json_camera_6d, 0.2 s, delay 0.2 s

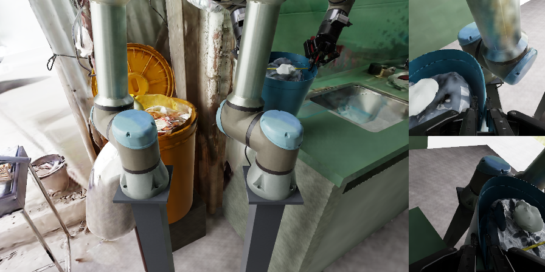R 386 -241 867, -43 90 -10, -90 -43 1, 12. L 173 -237 857, 19 97 -18, -97 21 14, 12. Camera 576, 0 -83 -56
{"right": {"position": [0.386, -0.241, 0.867], "rotation": [0.035, -0.094, -0.995, -0.901, -0.433, 0.009], "gripper": 0.012}, "left": {"position": [0.173, -0.237, 0.857], "rotation": [-0.173, -0.150, -0.973, -0.967, 0.214, 0.139], "gripper": 0.012}}

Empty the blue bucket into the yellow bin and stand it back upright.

{"right": {"position": [0.291, -0.232, 0.869], "rotation": [0.163, -0.038, -0.986, -0.918, -0.371, -0.138], "gripper": 0.000}, "left": {"position": [0.081, -0.215, 0.830], "rotation": [-0.047, -0.079, -0.996, -0.963, 0.267, 0.024], "gripper": 0.000}}
